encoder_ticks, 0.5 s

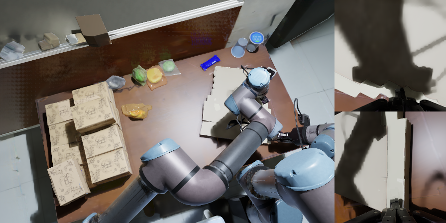R joints 15 -94 141 -109 -68 125, 280 -448 41, 24 53 -82, -34 -74 -58, 0. L joints 26 -31 50 -130 -98 20, 493 -485 47, 3 -39 -92, 100 9 0, 0. Camera 215 66 1146, 28 -9 -95, -30 -96 0
2222,979,3647,813,1273,3472,0,2342,1700,2612,565,935,2279,0

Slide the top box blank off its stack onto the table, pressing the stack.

2222,981,3649,809,1273,3472,0,2339,1715,2590,572,936,2274,0
